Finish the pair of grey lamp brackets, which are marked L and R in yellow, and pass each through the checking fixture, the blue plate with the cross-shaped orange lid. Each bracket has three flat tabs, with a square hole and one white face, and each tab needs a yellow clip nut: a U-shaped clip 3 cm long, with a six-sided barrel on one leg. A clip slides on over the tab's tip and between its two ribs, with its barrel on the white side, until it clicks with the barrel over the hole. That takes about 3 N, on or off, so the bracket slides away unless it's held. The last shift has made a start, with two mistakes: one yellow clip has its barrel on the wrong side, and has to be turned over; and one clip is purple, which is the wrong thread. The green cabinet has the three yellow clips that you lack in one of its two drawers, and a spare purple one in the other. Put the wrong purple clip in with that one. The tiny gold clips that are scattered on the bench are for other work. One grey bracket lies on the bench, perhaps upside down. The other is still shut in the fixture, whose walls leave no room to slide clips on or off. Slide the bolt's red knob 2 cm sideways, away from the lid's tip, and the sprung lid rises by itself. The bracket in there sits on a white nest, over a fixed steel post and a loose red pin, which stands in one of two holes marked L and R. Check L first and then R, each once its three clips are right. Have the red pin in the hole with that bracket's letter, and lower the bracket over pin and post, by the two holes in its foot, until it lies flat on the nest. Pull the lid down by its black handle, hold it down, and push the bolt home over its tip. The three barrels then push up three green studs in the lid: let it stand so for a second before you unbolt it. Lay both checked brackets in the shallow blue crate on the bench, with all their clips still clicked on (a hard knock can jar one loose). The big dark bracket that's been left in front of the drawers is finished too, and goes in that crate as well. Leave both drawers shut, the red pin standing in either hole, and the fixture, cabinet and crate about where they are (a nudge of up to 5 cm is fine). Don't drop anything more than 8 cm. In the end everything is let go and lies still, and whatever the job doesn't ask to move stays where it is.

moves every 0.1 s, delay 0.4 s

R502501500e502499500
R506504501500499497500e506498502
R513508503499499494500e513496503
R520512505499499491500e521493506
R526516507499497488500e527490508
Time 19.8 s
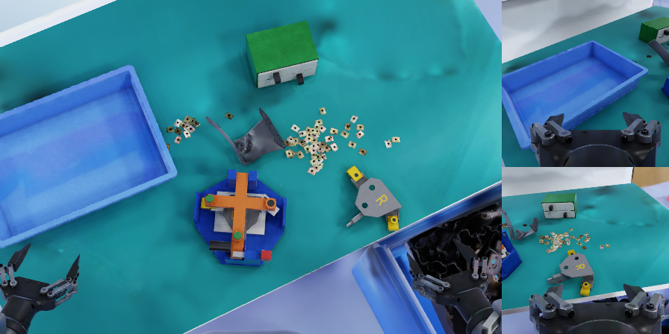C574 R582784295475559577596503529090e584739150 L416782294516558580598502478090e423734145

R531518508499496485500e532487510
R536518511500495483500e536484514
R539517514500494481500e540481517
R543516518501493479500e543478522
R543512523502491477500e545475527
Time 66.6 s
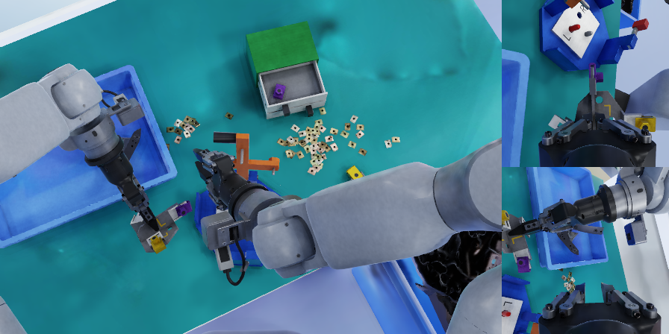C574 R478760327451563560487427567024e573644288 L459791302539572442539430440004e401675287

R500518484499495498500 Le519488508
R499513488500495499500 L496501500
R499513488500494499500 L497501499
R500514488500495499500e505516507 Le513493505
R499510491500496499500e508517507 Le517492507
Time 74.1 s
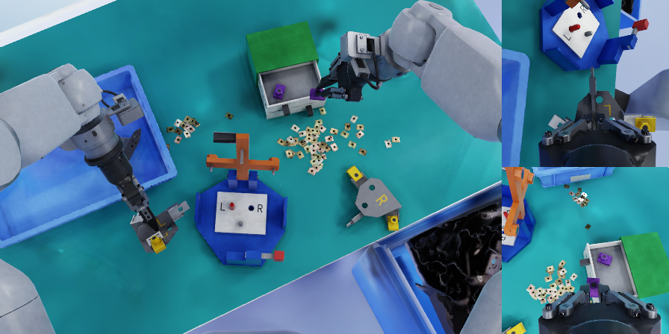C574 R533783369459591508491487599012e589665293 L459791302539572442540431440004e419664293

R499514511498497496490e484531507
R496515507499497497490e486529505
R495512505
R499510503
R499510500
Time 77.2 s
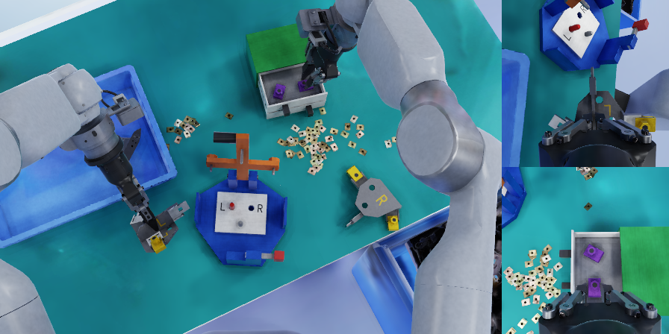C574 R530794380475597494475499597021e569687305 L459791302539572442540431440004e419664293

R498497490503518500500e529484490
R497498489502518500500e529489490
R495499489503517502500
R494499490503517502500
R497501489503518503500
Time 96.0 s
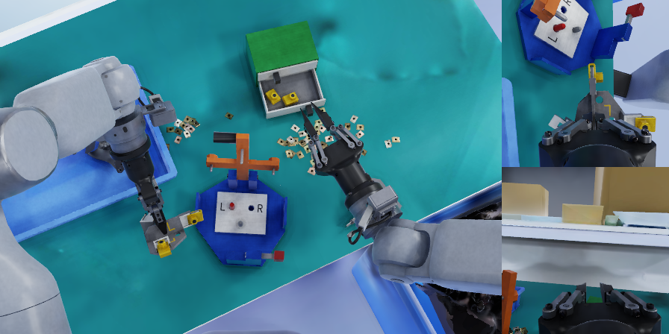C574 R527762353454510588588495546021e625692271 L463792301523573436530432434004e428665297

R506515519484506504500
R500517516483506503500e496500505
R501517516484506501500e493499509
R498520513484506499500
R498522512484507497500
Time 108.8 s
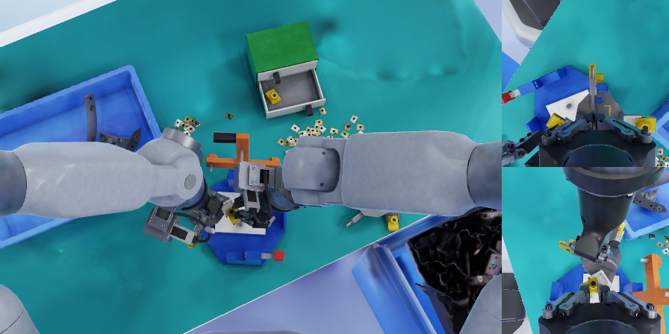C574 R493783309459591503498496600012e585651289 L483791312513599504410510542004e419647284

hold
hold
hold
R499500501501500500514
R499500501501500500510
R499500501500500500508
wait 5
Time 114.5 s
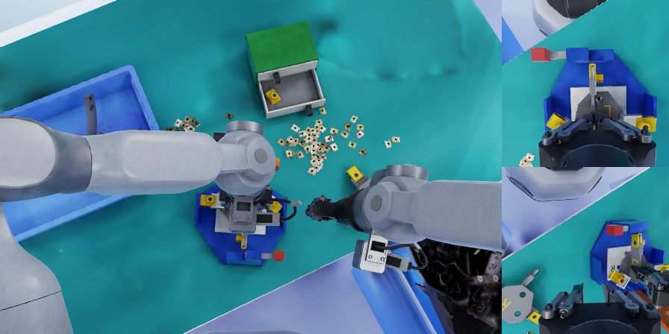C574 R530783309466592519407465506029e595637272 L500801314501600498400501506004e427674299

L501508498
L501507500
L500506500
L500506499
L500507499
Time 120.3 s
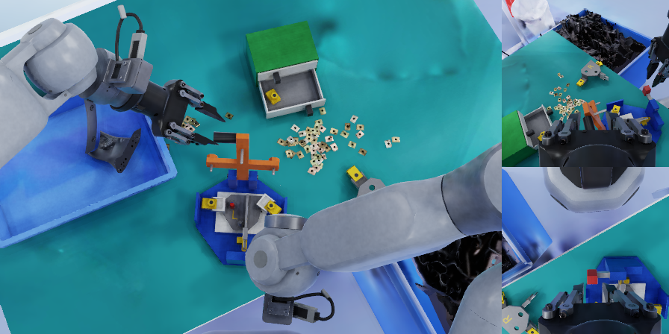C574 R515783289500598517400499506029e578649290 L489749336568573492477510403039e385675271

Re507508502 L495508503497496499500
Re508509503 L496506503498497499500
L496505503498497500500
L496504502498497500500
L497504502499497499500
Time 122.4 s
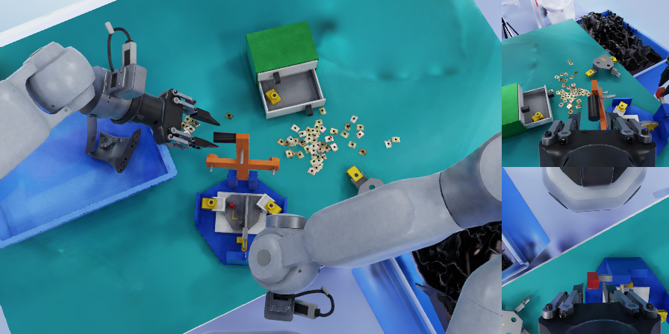C574 R515790291500599517400499504029e581658294 L489763339571570496494500400039e384682272

R501500499500500500490
R500500499500500500490
R500500499500500500490
L500500500500500500469
L500500500500500500469
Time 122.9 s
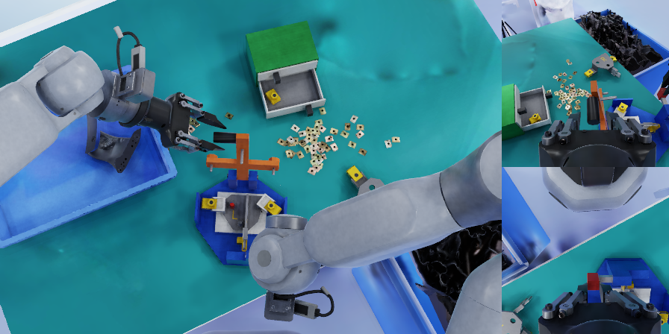C574 R515791291500598517400499504018e581660295 L491765338571570496494500400039e385682273

L500500500500500500479
L500500500500500500491
L500500500500500500491
L500500500500500500491
L499498485
L499497470
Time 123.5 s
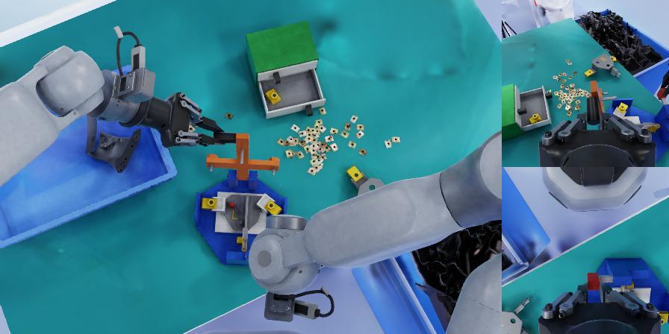C574 R515791291500598518400499504018e581660295 L491765338571570496494500400019e385682273

L499498471
L499502471
Re504506501 L499505466
Re505507501 L499505471
L499509471
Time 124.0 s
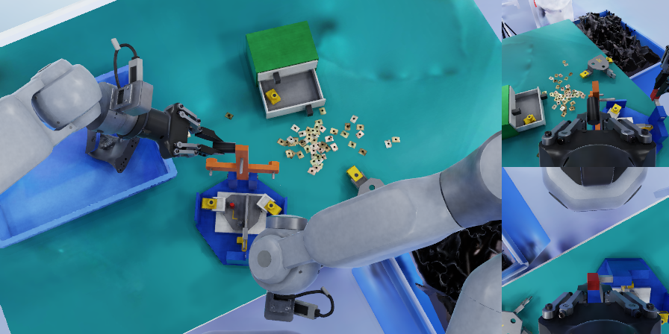C574 R515791291500598518400499504018e582660295 L490764332571570496494501400019e382682269

L499513468
L499512471
L499516472
L499521470
L499519474
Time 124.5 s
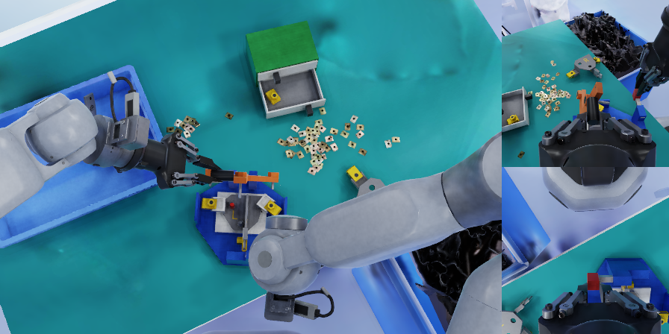C574 R515791291500598518400499504018e582661295 L490766320572570497494502400019e376683261

Re505507501 L499523476
Re505507501 L499526477
L499523481
L499524486
L499529485
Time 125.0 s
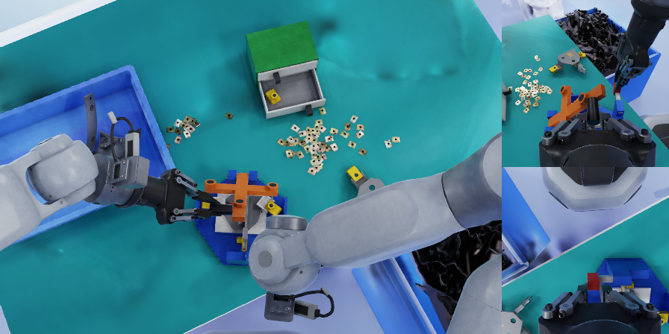C574 R515791291500598518400499504018e583662295 L489773307572570496494501400019e373686255

L499525488
L499523492
L499528492
L499525494
L499518497
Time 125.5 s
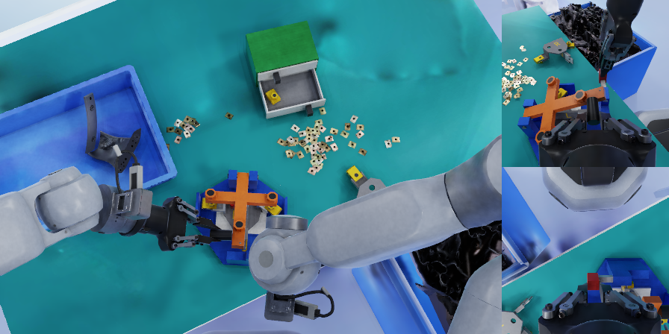C574 R515791291500598518400499504018e584663295 L489787298571570496494500400019e372690254

Re503505501 L499514499
Re504506501 L499513499
L499507499
L499503500e502496503
R496500500 L499503500e502496504
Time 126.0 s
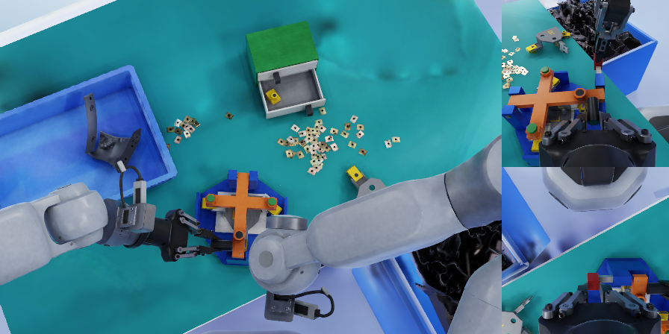C574 R515791291500598518400499504018e584664295 L489796296571570496494500400019e373692256

R492500500 L499503500
R488500500 L499503500
R488500500 L499503500
R488500500 L499503500
R488500500 L499503500
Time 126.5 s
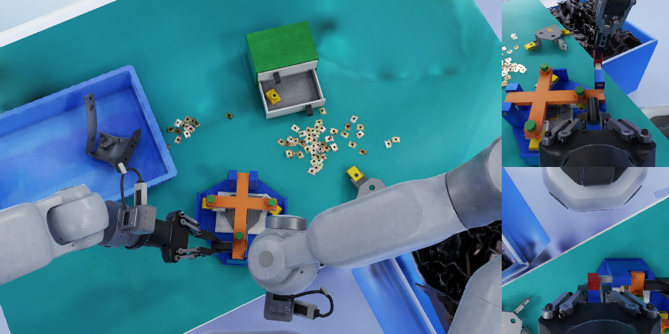C574 R514791291500598518400499504018e584665296 L489798296572570496494500400019e374692258

R493500500 L499503500
R497500500e501506502 L499503500
R497500500e502506502 L499503500
R496500500 L499503500
R499500500500500500514 L499503500500500501522
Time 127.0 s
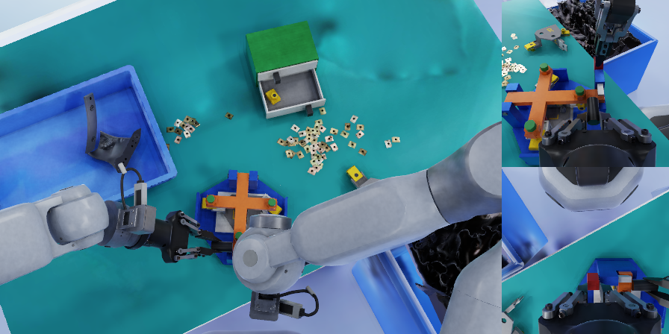C574 R510791291500598518400500504018e580666298 L489798296572570496494500400019e374692258

R502500500500500500510 L499503500500500501522
R502500500500500501508 L499501500500500500517
R502500502 L499501500500499500505
R501500503 L489490500
R501501504 L479479500
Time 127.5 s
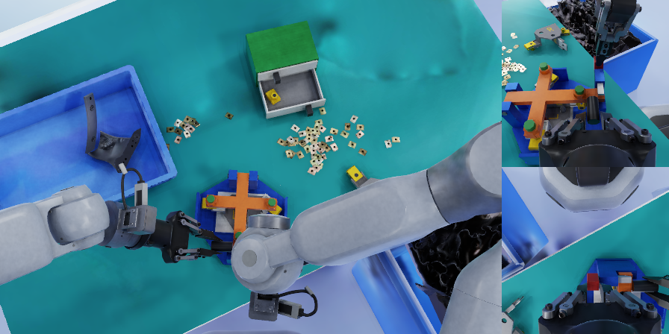C574 R510791291501598517400500504023e580667298 L489798296571570496494500400029e374692257

R500501504 L485484504
R500500504 L488486503
R501500503e504507501 L486484500
R501500503e505508501 L484483503
R500501502 L491490502
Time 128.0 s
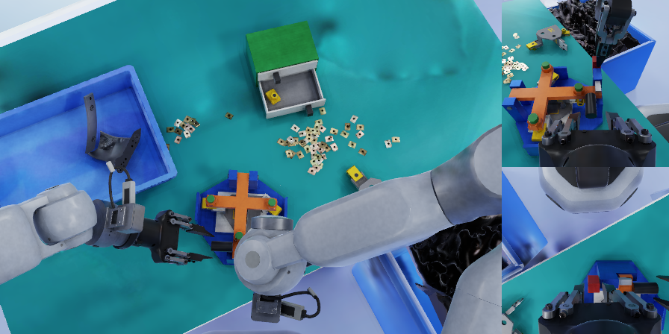C574 R510791290500599517400499504027e582668298 L484794296572570496494500400040e371691252

R500501503 L493492502
R500500503 L492491501
R500500503 L492491503
R500500503 L494492503
R501501503 L495493502
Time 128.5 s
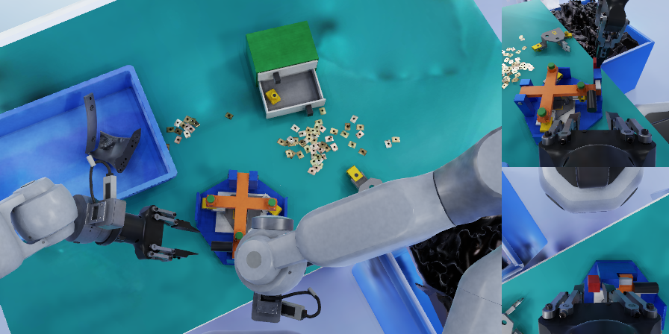C574 R510791290500599517400499504027e583669298 L478788296571570496494500400040e368689245

R501501503e503506501 L495494502
R500500503e503507501 L495494502
R499500502 L495494502
R500500503 L496494502
R501500503 L497496502
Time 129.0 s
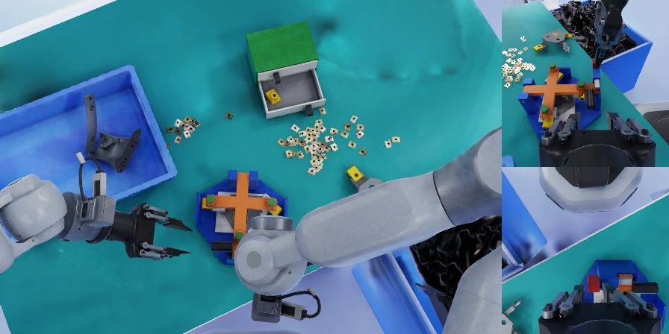C574 R510791291500599517400499503027e583670298 L475785296571570496494500400040e367689241

R500500503 L499498502
R500501502 L500499501
R500501502 L500498501
R500500502 L500498501
R500500502 L499499502
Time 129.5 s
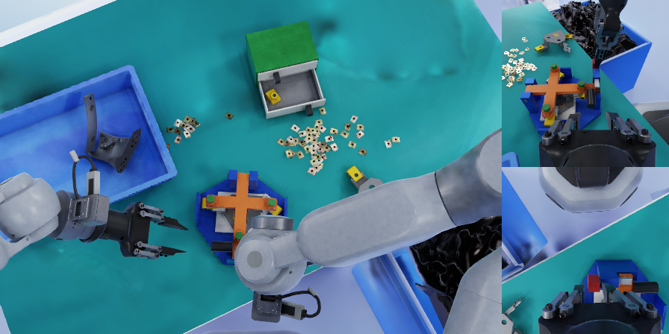C574 R510791291500599517400499504027e584671298 L473783296571570496494500400040e367688239

R500500502 L499499502
R500500502 L500499502
R500500503 L500499502
R500500502 L499499501
L499499501
L500499502
L500499502
L500499501
L500499501
L500499502
L500499502
L500499501
L499499502
L500498502
L500499502
L500499501
L500499501
L500499501
L500499501
L500499501
L499500503506506502474
L499501505511512504474
L501500506513514505482
L501500506513513505500
R506500500 L502500505512514504500
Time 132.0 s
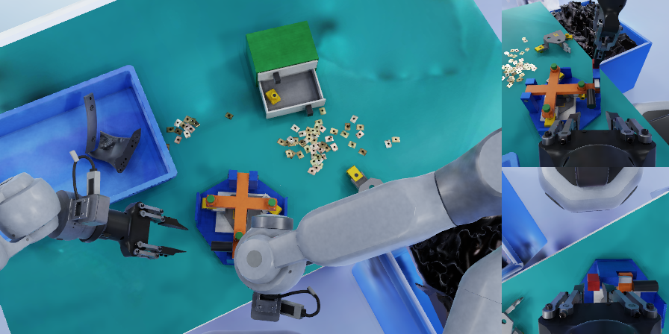C574 R510791291500598517400499504027e584671298 L473783297571570496493501400036e367688239

R511500500 L502500504512515504500
R514500499 L501501505512514504500
R514500498 L501500505512514504500
R514501498 L501500505511515505500
R513501498 L501500505511515505500
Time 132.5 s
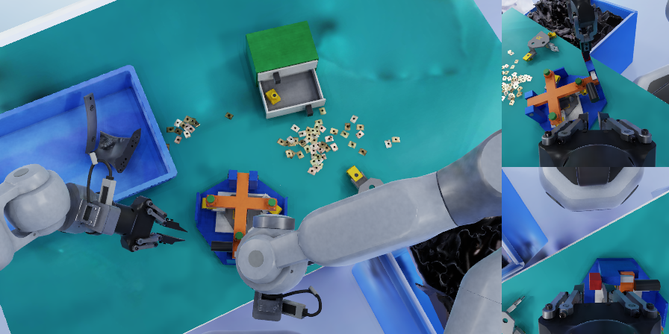C574 R511791291500598518400499504027e585671298 L473784299564577496468522408015e368687243

R508500498 L501501505511515505500
R506500498 L501501505510515504500
R504501498 L502500505510516504500
R504501498 L500501506510516505500
R499498497 L501501506510516505500
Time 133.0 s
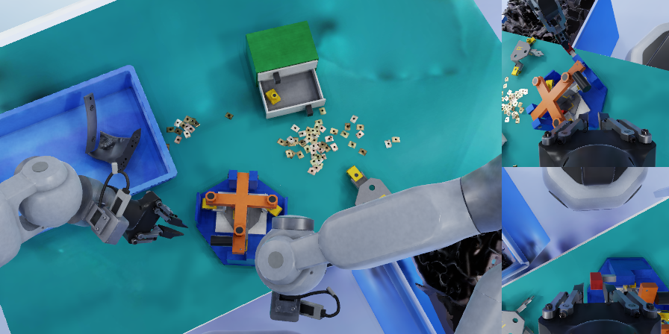C574 R517791291499598518400498504028e591670295 L473786302555583497441537428015e370685249

R495494497 L501501506510516505500
R495481495 L501501505509516504500
R496469495 L501500505508517504500
R509482505499494500540 L500500505507514504500
R521499516499489499540 L500500506506511504500
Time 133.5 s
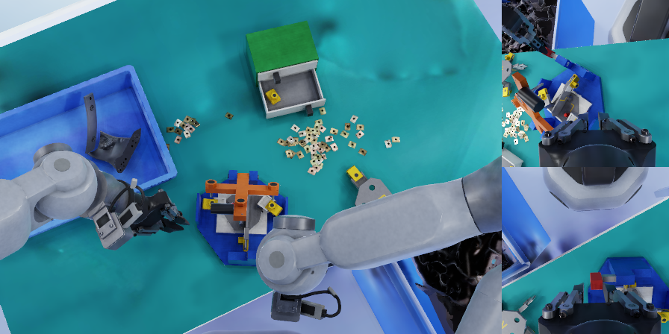C574 R517790291500598518400499504028e592669294 L473787304548587498422542453015e372683254

R530509520498489499540 L500501504505511503500
R519506513499494500531 L501500503503507502500
R519506513499495499519e515495488 L500500503503506502500
R523507516499489499509e518494485 L499500503505509503500
R530508522499489499500 L500500504505511503500e506491509
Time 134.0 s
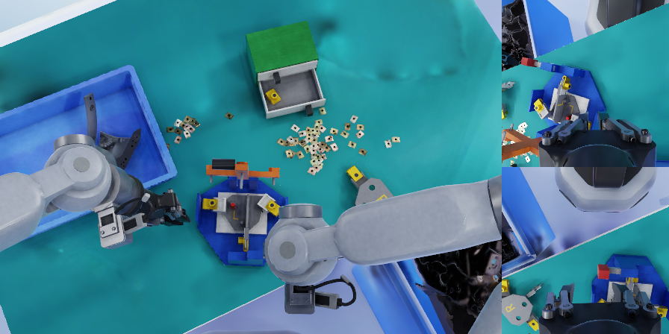C574 R522784294500599516400501493063e597665289 L473787306542591498411541481015e375681258

R520505513498494499500 L501500502503507502500e506491508
R519505513498494499500 L505503503502505504500
R523507517499490500500 L511504504502505507500
R530509521499490500500 L516504506502507508500
R519506512499494500500 L511502505501504505500
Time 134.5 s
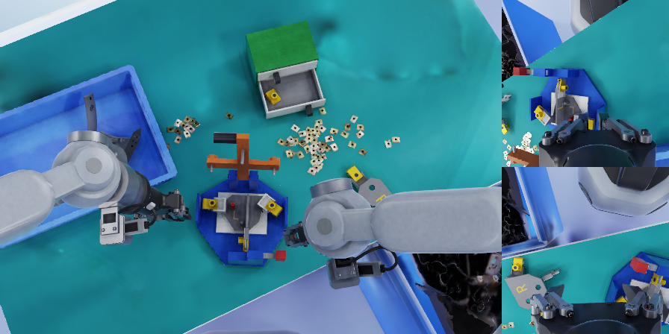C574 R534787301499599514403502476088e608664282 L474787308538592498408538498015e378679262

R519505513499494500500 L517503507501501507500
R523507516498490500500e508497490 L527506508500500511500
R529508520498491499500e506494491 L535506507500502511500
R521505514499494499500 L523504507501501508500
R517505511499495500500 L517504506501500506500
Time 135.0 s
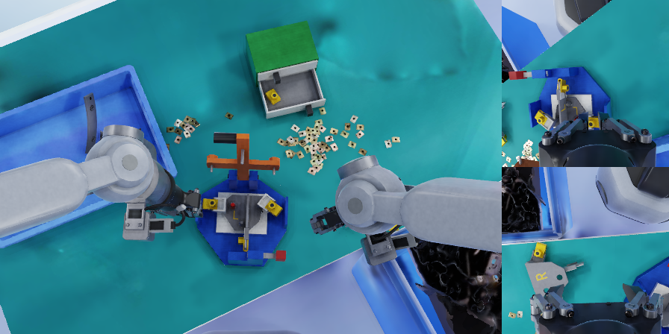C574 R545790309498599512408503461088e615665276 L479789310528596499404528506015e387675273

R515505509499494500500e496490499 L517504506500499506500
R515505509499495500500e490484501 L517504505500500506500e533494519
R513503508499496499500 L514503505500500505500e528495514
R511503506499497499500 L509502505500500505500
R507502504e489486503 L507502505501500503500
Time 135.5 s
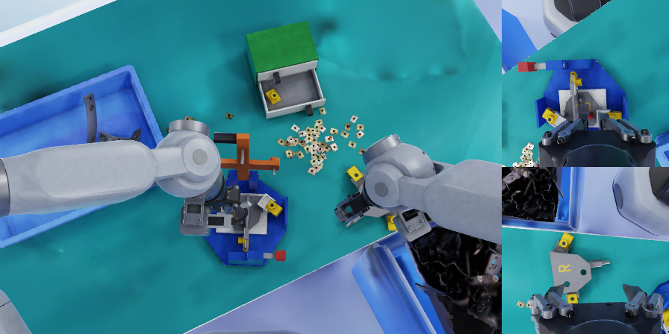C574 R555793316497599510415502447088e618664272 L491791312513599500401513506015e405672288

R505502502499498500500e484482505 L507501503501500502500
R507501503 L505502501500500502500
R506502503500498500500 L506501502500500502500
R504502502e485485504 L506502502500499502500
R505502501499499500500e479481506 L506501502500499502500
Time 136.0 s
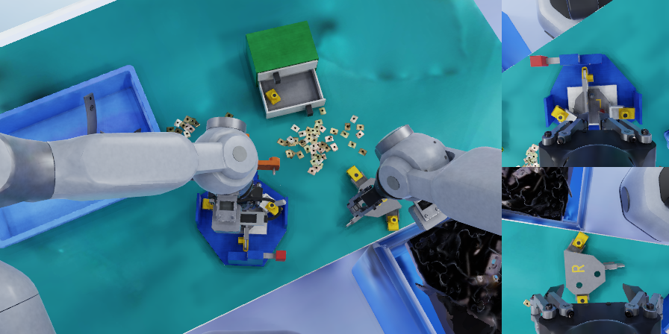C574 R560795319496600509419502442088e614658273 L497792314505600500400505507015e418670295

R506500502 L504501501
R503501501 L502501501
Re495496501
Re496496501
hold
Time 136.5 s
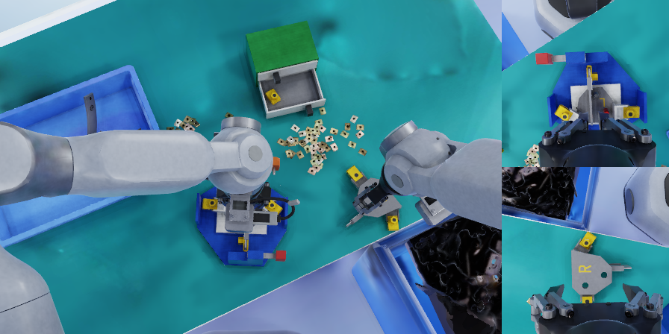C574 R562795321497600508421503439088e607652275 L500793314502600501400502506015e422670296

hold
hold
hold
hold
hold
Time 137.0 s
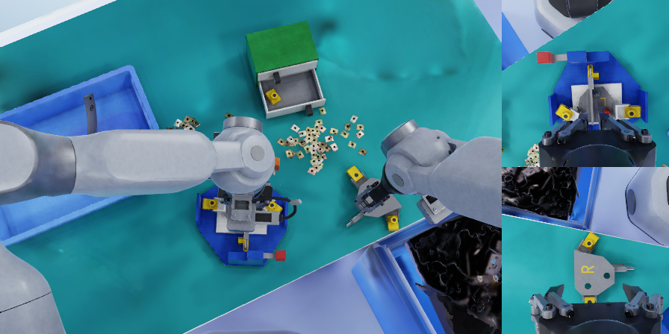C574 R563796321497600508421503439088e606651276 L500793314502600501400502506015e423671297

hold
L500510501499500501500
L501521502499499502500
L500524501
L499522500499499501500
L498519501
L498518501e499518503
L498517500e497518502
L500516499
L501509500
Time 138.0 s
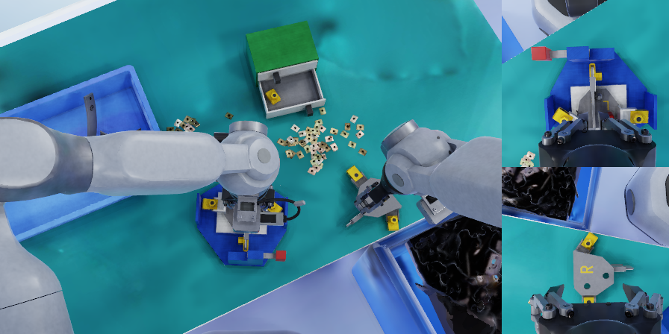C574 R563796321497600508421503439088e606651276 L501802315500600499400500505015e427676299

L500503500
L499500501500500500485
L499500501500500500485
L499500501500500500493
hold
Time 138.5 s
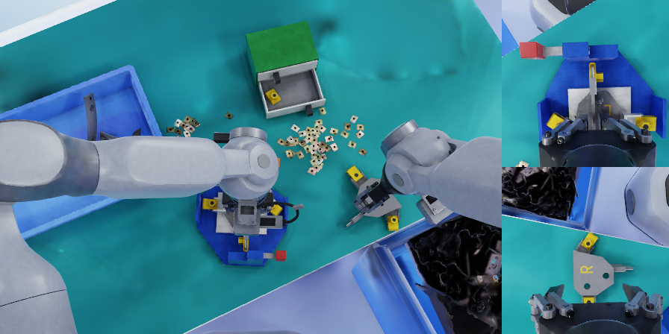C574 R563796321497600508421503439088e606651276 L501808315500600499400500504015e427682300

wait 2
L499493500
L499486500
L500476501
L500471501
L498463502e486484492
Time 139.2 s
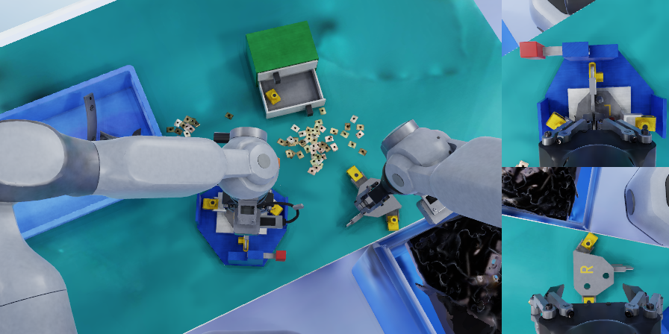C574 R563796321497600508421503439088e606651276 L501808315500600499400500504004e427682300

L494458501e483480489
L483468502501502499497
L472479503501504500497
L468488501500504500497
L467491501501504500497
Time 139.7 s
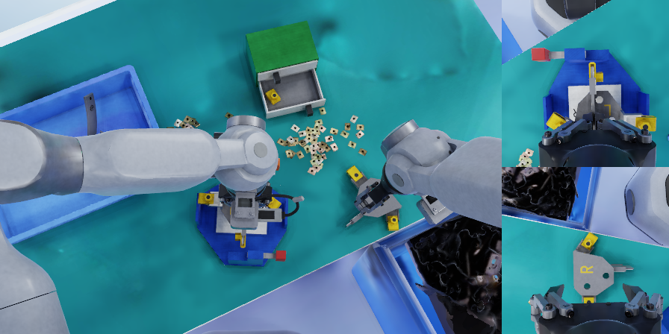C574 R563796321497600508421503439088e606651276 L499795315499600498400499504004e422676298

L465494501501504500497
L463495500500504500497
L475497500
L475497501500502500497
L470497501500504500497
